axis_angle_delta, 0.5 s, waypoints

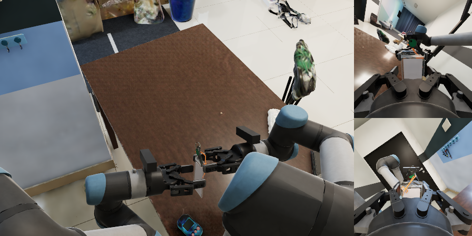R 500 -177 247, -25 95 16, 77 30 -56, 63. L 475 -161 220, 22 -95 -21, -78 -30 55, 85. Camera 103 -97 967, 61 -1 -79, -2 -100 0

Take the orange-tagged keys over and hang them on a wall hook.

right rotation: 0.72 -0.54 -0.43 0.1; gripper: 2.3
left position: 0.1 -0.2 0.0; rotation: 0.47 0.37 0.80 0.1; gripper: 8.1
